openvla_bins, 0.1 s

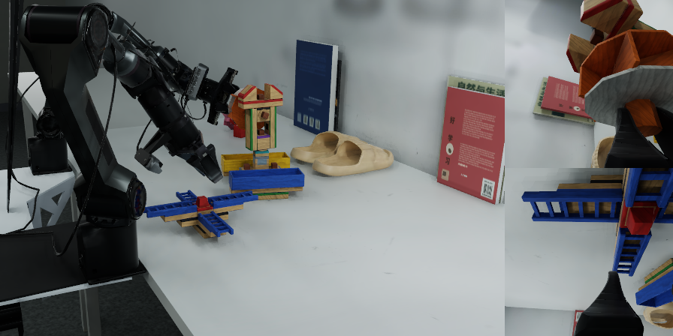R -82 9 1089, 50 74 44, -43 -23 87, 48. L -21 -148 1368, 75 38 -54, -37 92 12, 24. Camera 451, 1 -95 -30

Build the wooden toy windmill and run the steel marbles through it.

128 131 127 128 127 130 123 128 128 128 128 128 128 0
